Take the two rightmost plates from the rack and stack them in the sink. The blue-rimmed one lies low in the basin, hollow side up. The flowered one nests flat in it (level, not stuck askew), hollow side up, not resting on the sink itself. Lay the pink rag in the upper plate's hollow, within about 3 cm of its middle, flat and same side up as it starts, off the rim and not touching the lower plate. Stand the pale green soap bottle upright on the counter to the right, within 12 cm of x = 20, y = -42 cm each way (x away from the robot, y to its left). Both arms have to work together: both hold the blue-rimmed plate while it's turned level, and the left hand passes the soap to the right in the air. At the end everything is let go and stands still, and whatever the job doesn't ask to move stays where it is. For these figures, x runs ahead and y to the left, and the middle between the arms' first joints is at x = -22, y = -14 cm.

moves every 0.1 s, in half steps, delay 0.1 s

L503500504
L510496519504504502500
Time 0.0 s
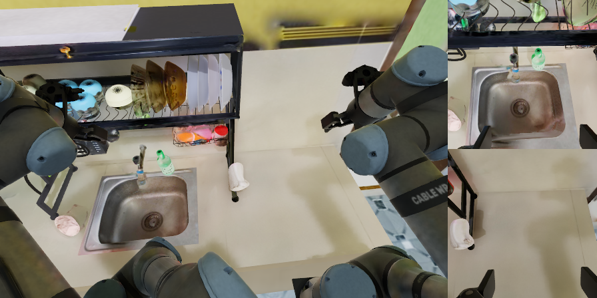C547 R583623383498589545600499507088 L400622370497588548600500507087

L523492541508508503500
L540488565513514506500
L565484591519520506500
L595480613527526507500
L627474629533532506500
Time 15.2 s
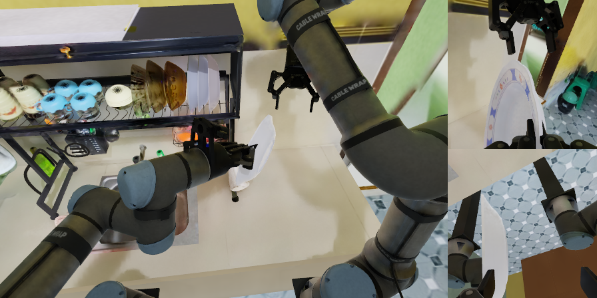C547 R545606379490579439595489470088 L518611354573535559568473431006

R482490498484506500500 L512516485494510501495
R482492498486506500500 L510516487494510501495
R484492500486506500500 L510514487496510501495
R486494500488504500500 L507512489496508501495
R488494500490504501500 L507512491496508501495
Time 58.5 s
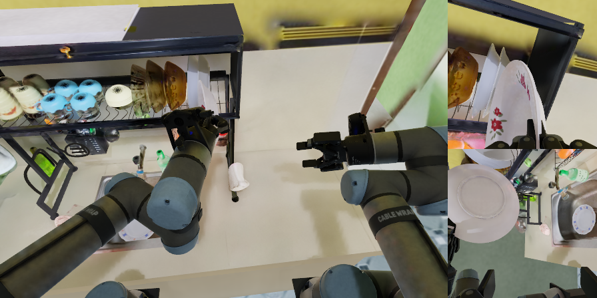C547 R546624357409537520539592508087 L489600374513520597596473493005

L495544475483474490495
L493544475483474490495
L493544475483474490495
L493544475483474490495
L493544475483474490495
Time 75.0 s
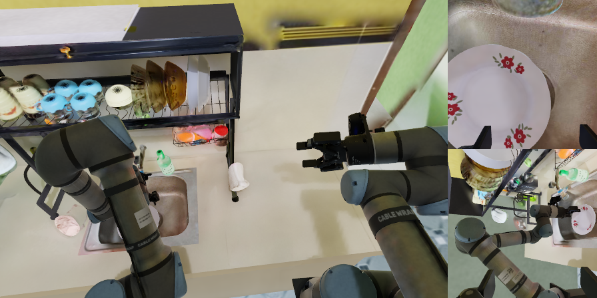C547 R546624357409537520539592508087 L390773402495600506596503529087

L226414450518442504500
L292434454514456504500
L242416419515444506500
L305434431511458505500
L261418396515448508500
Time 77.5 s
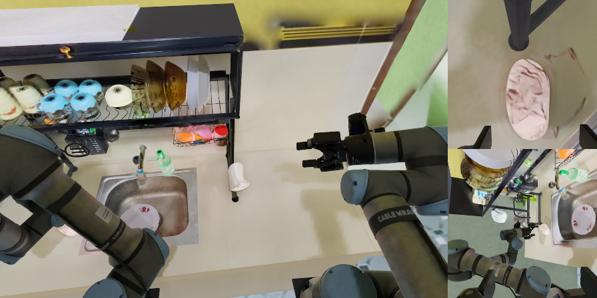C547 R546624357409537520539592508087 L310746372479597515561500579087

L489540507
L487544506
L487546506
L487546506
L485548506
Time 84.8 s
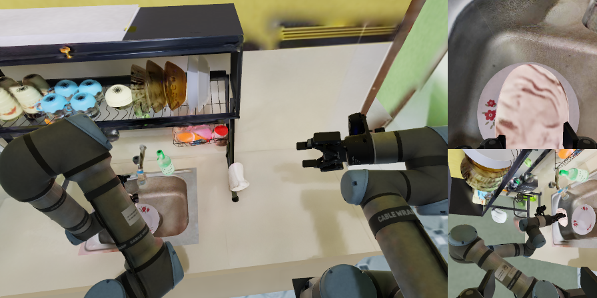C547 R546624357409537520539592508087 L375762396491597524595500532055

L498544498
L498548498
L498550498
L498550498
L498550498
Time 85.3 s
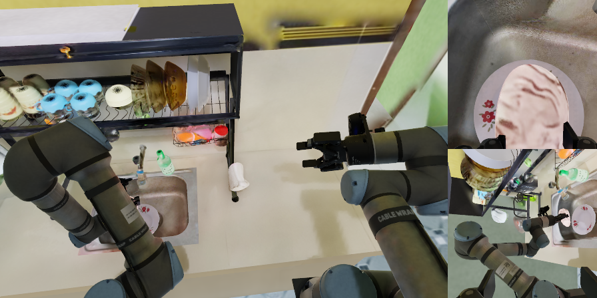C547 R546624357409537520539592508087 L375768396491597524595500532055

L500550498
L500552498
L500552498
L498552500
L498552500
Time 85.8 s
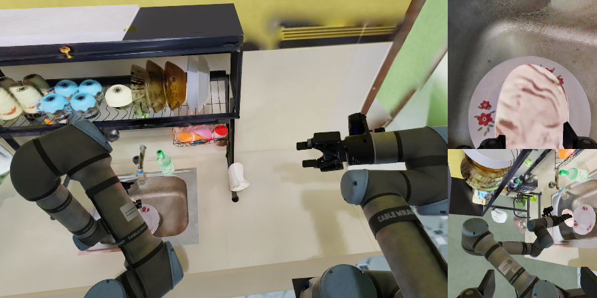C547 R546624357409537520539592508087 L375776396491597524595500532055

L498552498
L500552498
L500552498
L500550498
L498550498
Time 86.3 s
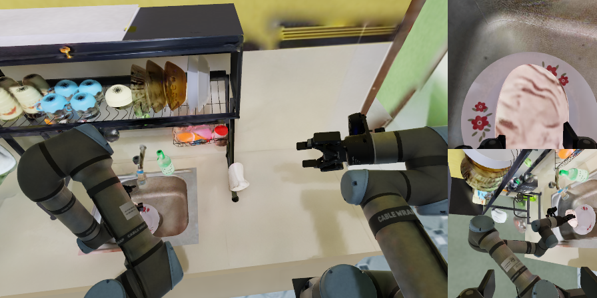C547 R546624357409537520539592508087 L375783396491597524595500532055

L498550498
L498552498
L498552498
L500552498
L500552498
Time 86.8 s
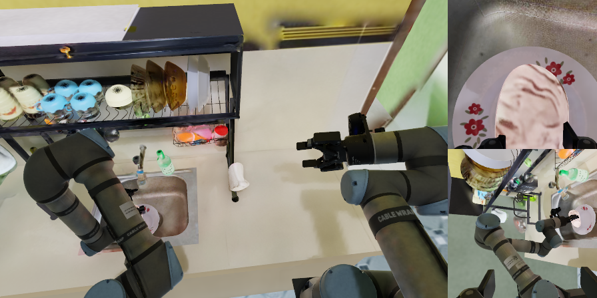C547 R546624357409537520539592508087 L375791396491597524595500532055

L500552498
L500552498
L500552498
L500552498
L500552498
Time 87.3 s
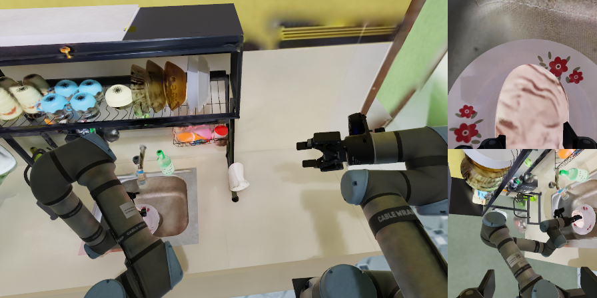C547 R546624357409537520539592508087 L375798396491597524595500532055

L500550498
L500548498
L500544498
L500540498
L500534498
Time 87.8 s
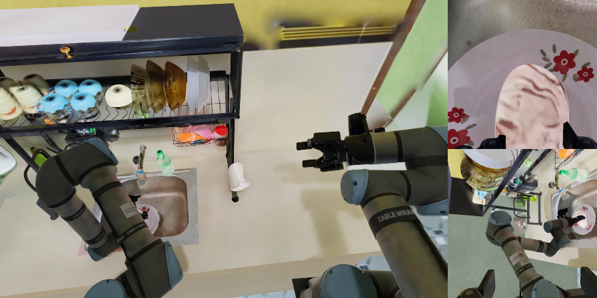C547 R546624357409537520539592508087 L375805396491597524595500532055

L500530498
L500524498
L500518498
L500512498
L500508498
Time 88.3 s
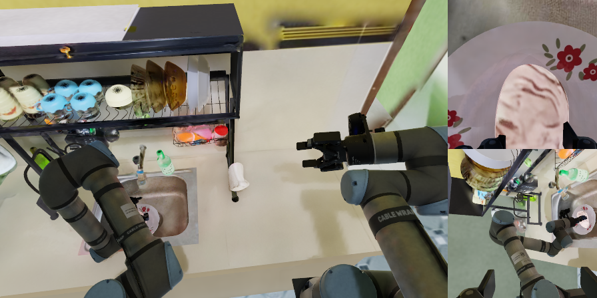C547 R546624357409537520539592508087 L375809396491597524595500532055

L500506498500500500518
L500504498500500500518
L500500498500500500518
L498494498500500500518
L498482500500500500514
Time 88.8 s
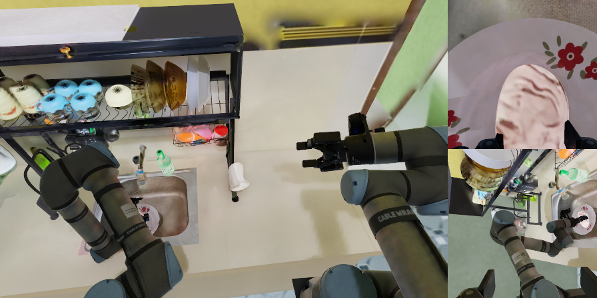C547 R546624357409537520539592508087 L375810396491597524595500532059

L500472500
L500460502
L500454502
L500450502
L500448502
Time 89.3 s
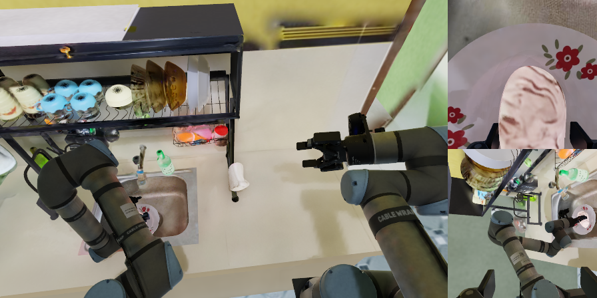C547 R546624357409537520539592508087 L375806396491597524595500532072

L500448502
L500446502
L500446502
L500446502
L500446500
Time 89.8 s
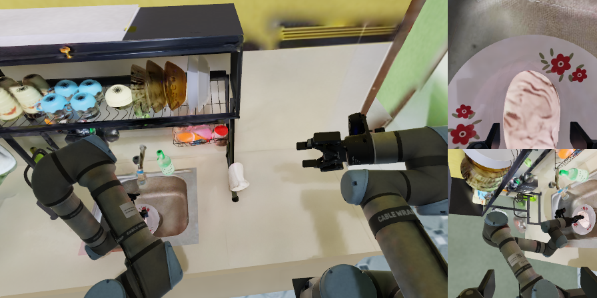C547 R546624357409537520539592508087 L375799396491597524595500532072

L500446500
L500446500
L500446502
L500448502
L500450502
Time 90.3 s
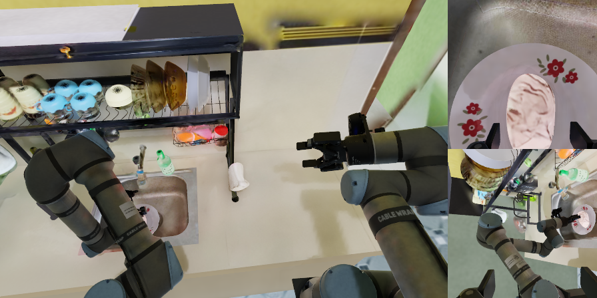C547 R546624357409537520539592508087 L375792396491597524595500532072

L500456502
L500464500
L500474500
L500482500
L500488500
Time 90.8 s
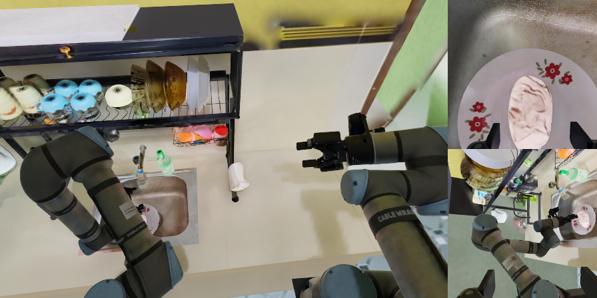C547 R546624357409537520539592508087 L375786396491597524595500532072

L500492502
L500496502
hold
hold
hold
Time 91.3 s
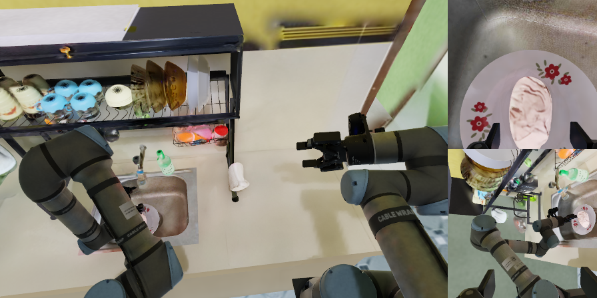C547 R546624357409537520539592508087 L375785396491597524595500532072

hold
L514468532512506501500
L555378608539520507500
L626256687575540511500
L620272672569538511500
L600316631553532509500
L652256636567542508500
L621310598552534506500
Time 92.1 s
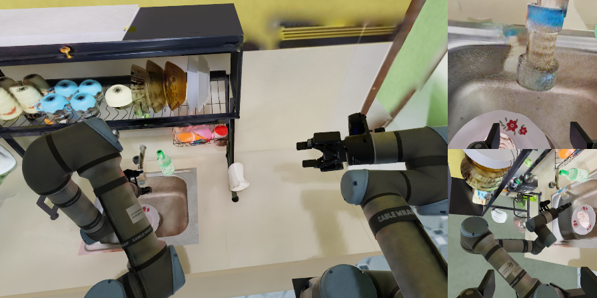C547 R546624357409537520539592508087 L387759417493586551598497518072

L674246604567546508500
L640302572554536507500
L638312556550534506500
L597370532534524504500
L564416518522516503500
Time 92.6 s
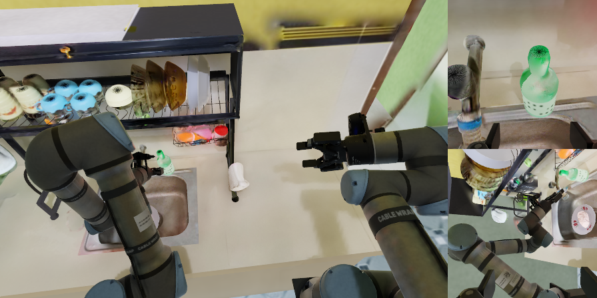C547 R546624357409537520539592508087 L408728431503567574600499498072

L537454509512508501500
L520476504506504501500
L510490501
L504494500
hold
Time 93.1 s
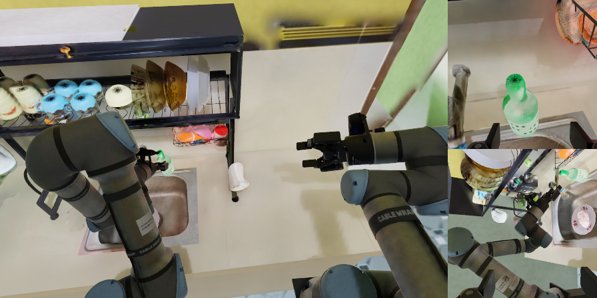C547 R546624357409537520539592508087 L415720432506562578600500492072

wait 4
L498504504
L497506508500502500500
L496508516500506500500
L495514526500508500500
L494518532498510500500
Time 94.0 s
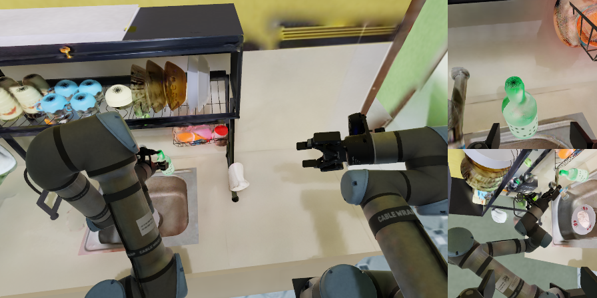C547 R546624357409537520539592508087 L415720433507561579600500491072

L493520537498512500500
L493520539498514500500
L493520541500514500500
L493520543500514500500
L493522543500514500500
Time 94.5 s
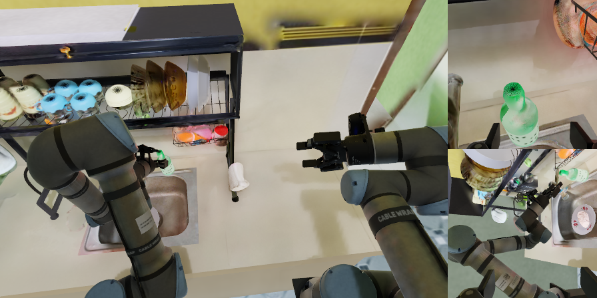C547 R546624357409537520539592508087 L414722438511562578599500486072

L491522543500516500500
L491522543500516500500
L491522543498516500500
L491522543498514500500
L493522543498514500500
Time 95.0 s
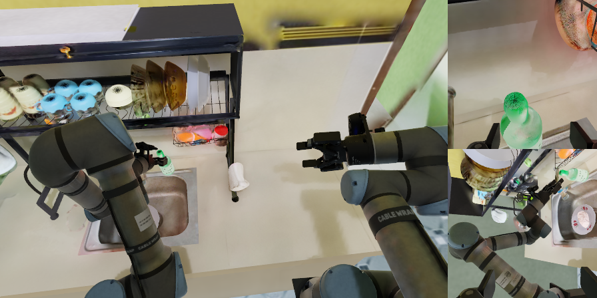C547 R546624357409537520539592508087 L413724445518561577597500477072

L493522543500514500500
L495522542500512498500
L495524542500512498500
L499526540500508498500
L503530539
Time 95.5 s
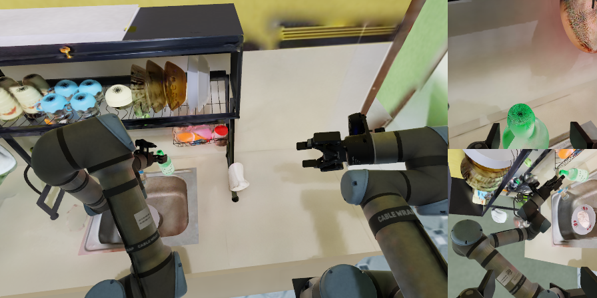C547 R546624357409537520539592508087 L412727452523561575596500470072

L505530537
L510532535
L510530532
L508528529
L509524523
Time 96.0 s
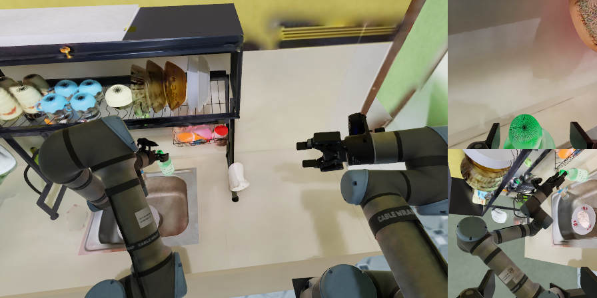C547 R546624357409537520539592508087 L413731457525561575595500469072

L507522521
L506518515
L505514511
L501510506498500502460
L501508504498500502460
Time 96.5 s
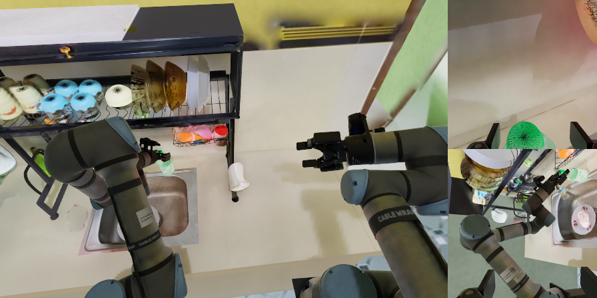C547 R546624357409537520539592508087 L414733460525561575595500469072

L500506502498500500460
L500506500
L500504500500500500460
L500502500500500500460
L500500498500500500460
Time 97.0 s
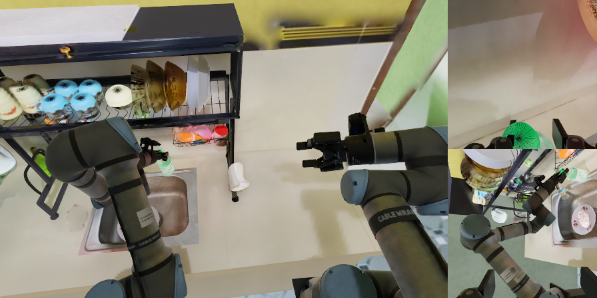C547 R546624357409537520539592508087 L414734460525562575595500469040

L500496498500500500461
L499490496
L499482494
L498478486
L497474477
L494472471
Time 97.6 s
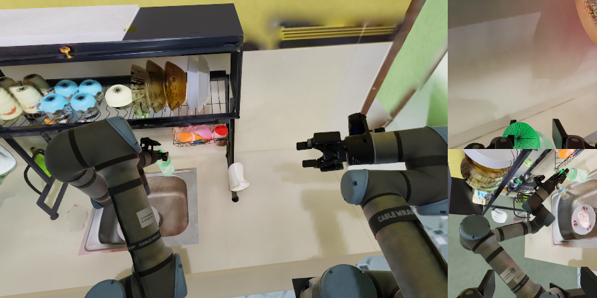C547 R546624357409537520539592508087 L414733460525562574595500469040

L492476465
L494480471
L494482469
L494482469
L494484471
